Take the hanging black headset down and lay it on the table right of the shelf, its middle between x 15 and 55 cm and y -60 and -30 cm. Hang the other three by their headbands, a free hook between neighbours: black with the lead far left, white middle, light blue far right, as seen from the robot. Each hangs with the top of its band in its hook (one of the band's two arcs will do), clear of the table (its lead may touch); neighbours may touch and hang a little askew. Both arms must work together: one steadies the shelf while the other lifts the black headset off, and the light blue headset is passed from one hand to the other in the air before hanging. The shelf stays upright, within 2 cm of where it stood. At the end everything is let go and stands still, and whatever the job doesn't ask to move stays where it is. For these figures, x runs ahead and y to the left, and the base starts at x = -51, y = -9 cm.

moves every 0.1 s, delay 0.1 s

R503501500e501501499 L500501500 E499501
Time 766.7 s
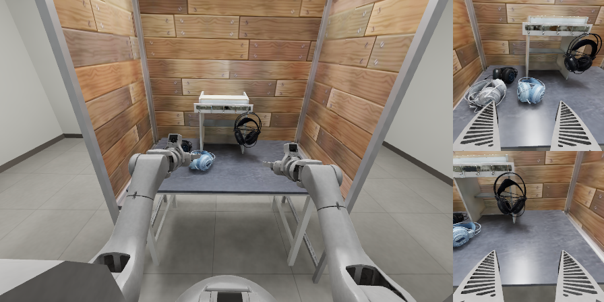C529 R561627437499547588600501501119e551599281 L452618441502544590600499498118e437598285 E500527

R510502499502501497500e505504494
R520502497505502494500e510509486
R528503494507502492500e515512478
R532503490509502490500e519514472
R532502486510501487500e522514466
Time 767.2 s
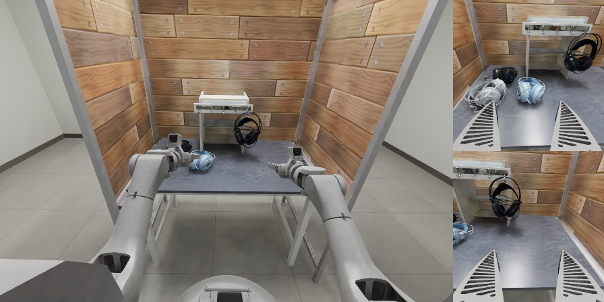C529 R571626436505538592600492498119e556603273 L452618441502544590600499498118e437598285 E500527

R529500481511500486500e525513461
R523496475512499486500e528511457
R513494470513496487500e529508454
R503493465513494487500e529505452
R493492461512493488500e529501453
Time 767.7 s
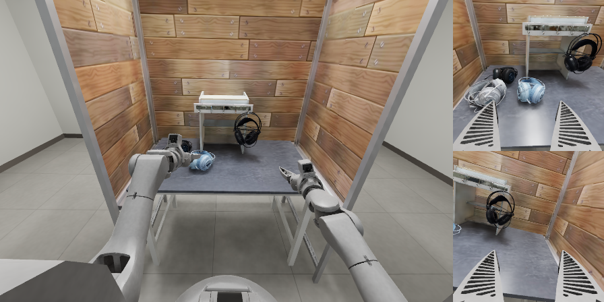C529 R580621424508514599595470497119e568607254 L452618441502544590600499498118e437598285 E500527

R484492458512491490500e528497455
R479492456511490492500e527494458
R476494456509490494500e524492462
R475495458507490496500e521491467
R477496463506491498500e518491473
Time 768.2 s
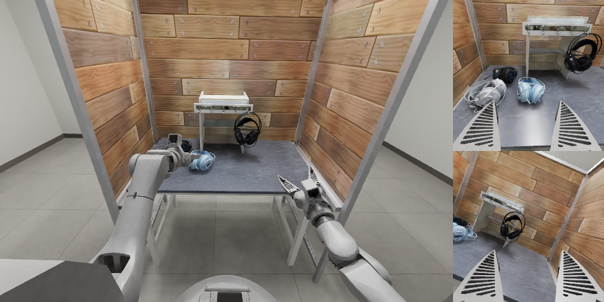C529 R571616406494497600591459504119e579606236 L452618441502544590600499498118e437598285 E500527

R481497471504493498500e513492481
R488499482502496499500e508495488
R495500492e503498495
R498501498
hold
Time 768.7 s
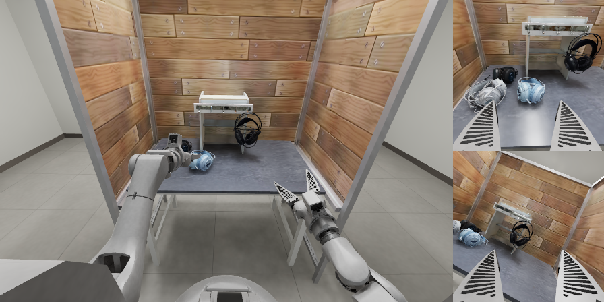C529 R564615396486492599590457509119e584603228 L452618441502544590600499498118e436598285 E500527

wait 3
L500497502501500501500e498499501
L501487504504501502500e491499500
L503476505507502504500e482498498
L504469504510502505500e474496496
L508468501511502505500e467494494
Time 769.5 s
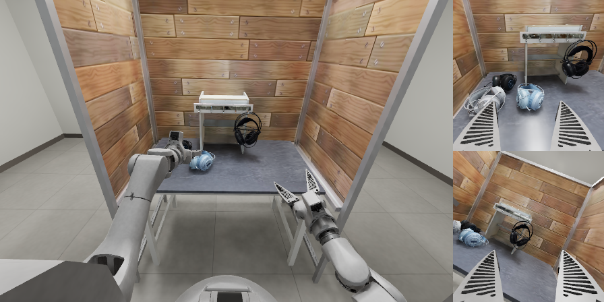C529 R564615396486492599590457510119e584603228 L454611442503537593600503496118e432597284 E500527

L512473495511502505500e463491493
L514482487509503504500e460488491
L514495480506503502500e459486489
L511510474502502500500e460483489
L506524469499500499500e463481489
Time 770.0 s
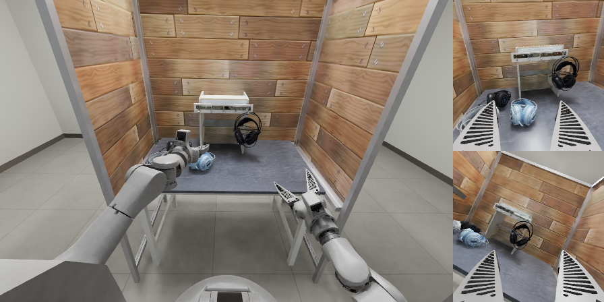C529 R564615396486492599590457510119e584603228 L465603435508523597599506491118e413591280 E500527

L499534466496499499500e466480489
L492539466494498498500e471481490
L487538469493497498500e476483491
L486533474493497499500e483487494
L490521484496498500500e490491497
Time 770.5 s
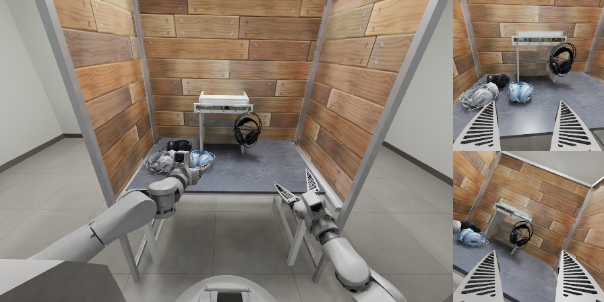C529 R564615396486492599590457510119e584603228 L463620419506532594600501494118e400584275 E500527

L495509494e496496499
L498502499
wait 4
B505500501
B510500501
B515500501
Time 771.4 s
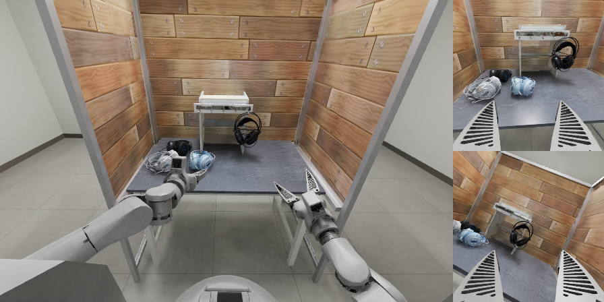C529 R564615396486492599590457510119e584603229 L462622417505533594600501494118e398582275 E500527

B518499501
B520499502
B521499502
B521499501
B522499501
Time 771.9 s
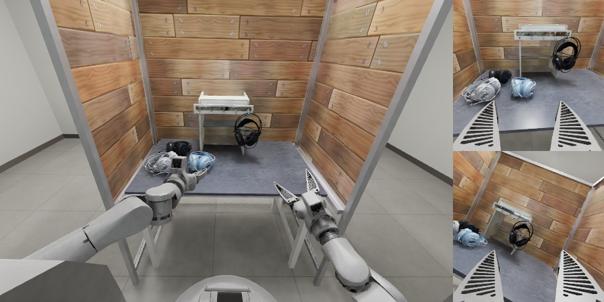C529 R567610397485492599590457510119e587599230 L465618418505533594600501495118e400577276 E500527

B522499501
B522498502
B521498502
B521498502
B521498502
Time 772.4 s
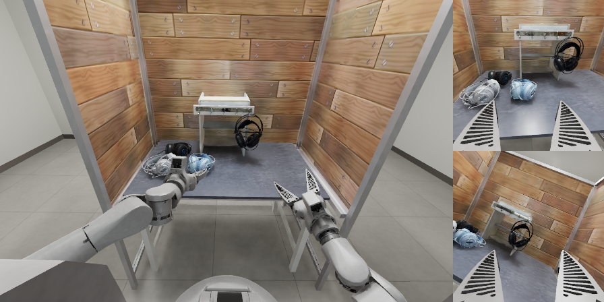C528 R569608398486492599590457509119e588596230 L467616419505533594600501494118e402575277 E500527

B521498502
B521498502
B522498501
B522497501
B522497502
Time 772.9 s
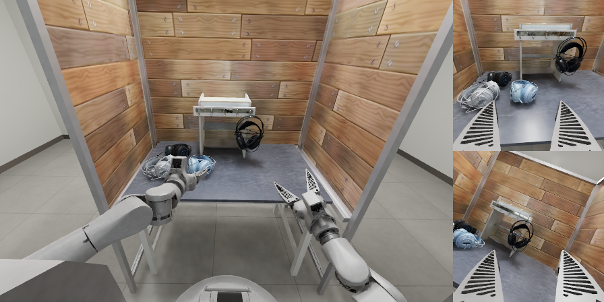C529 R569610398486492599590457509119e588598230 L467617419505533594600501494118e402577277 E500527

B522497502
B521497502
B521497501
B521498501
B521498502
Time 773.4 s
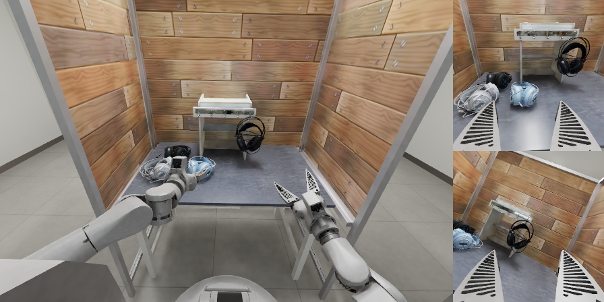C529 R565608396486492599590457509119e585597229 L464616417505533594600501494118e399575275 E500527

B521498502
B522498502
B522497502
B522497501
B522497501
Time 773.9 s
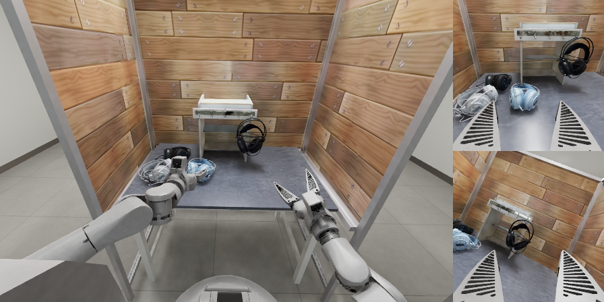C529 R567609400485492599590457510119e587597232 L465617420505533594600501495118e401576278 E500527

B521497501
B521498502
B521498502
B521498502
B521498502
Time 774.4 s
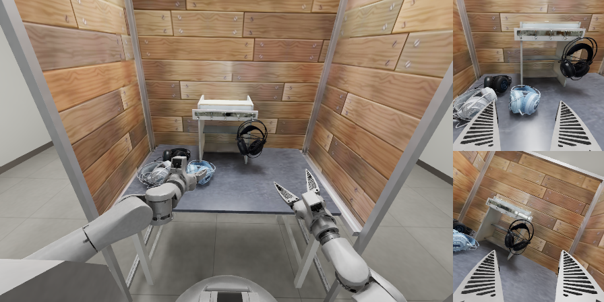C529 R566612401484492598590457511119e588600233 L464619420504533594600501496118e402579277 E500527

B521497502
B521497502
B522497502
B522497501
B522498501
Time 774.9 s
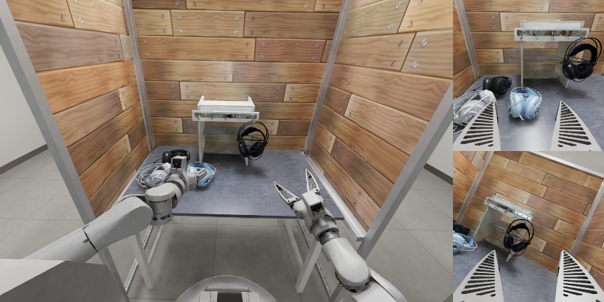C529 R568612400486492599590457509119e587601232 L466620421505533594600501494118e401579279 E500527

B522498501
B521498502
B521498502
B521498502
B521498502
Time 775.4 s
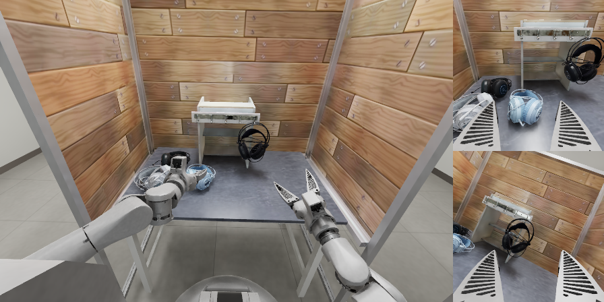C528 R567607403486492599590457509119e586595235 L465615424506533594600501494118e400574282 E500527

B521498502
B522498501
B522497501
B522497502
B521497502
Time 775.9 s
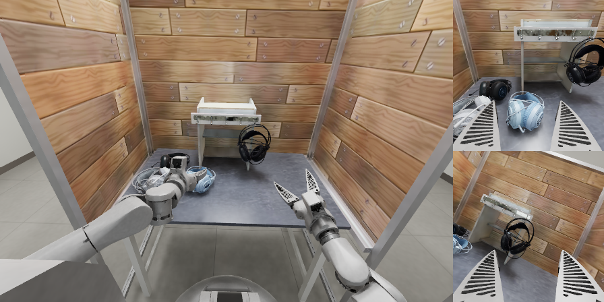C528 R566606400486492599590457509119e584594231 L464614421506533594600501494118e398573279 E500527

B521498502
B521498502
B521498501
B522498501
B522498502
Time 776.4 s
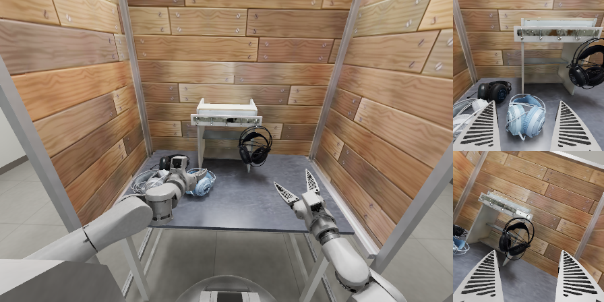C529 R568608398485492599590457510119e589597230 L466616418504533594600501495118e402576276 E500527

B522498502
B521498502
B521498502
B521498501
B521498501
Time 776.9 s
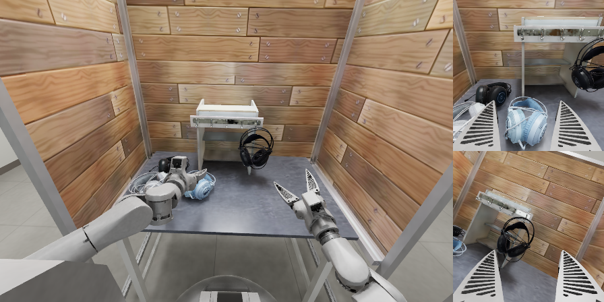C529 R567608399486492599590457509119e586597231 L465616421505533594600501494118e400575279 E500527

B521498502
B522498502
B522498502
B522498501
B522498501
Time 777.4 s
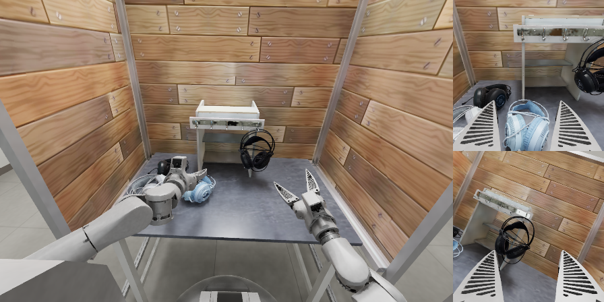C528 R568606401486492599590457509119e587595232 L466614422506533594600501494118e401574280 E500527

B521498502
B521498502
B521498502
B521498502
B521498501
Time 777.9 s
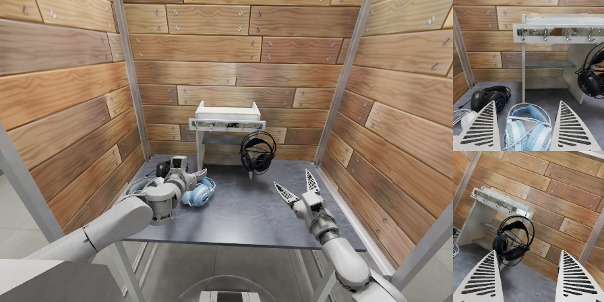C529 R568609397487492599590457508119e585598228 L467617419507533594600501492118e399577278 E500527

B521498501
B522498502
B522498502
B522498502
B522498502
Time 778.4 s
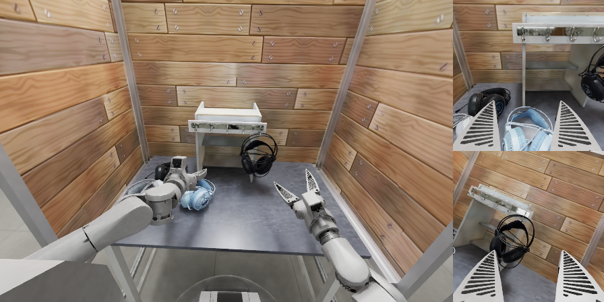C529 R567610400485492599590457510119e587598232 L465618420505533594600501495118e401577278 E500527

B521498502
B521499501
B521499501
B521499501
B521499502
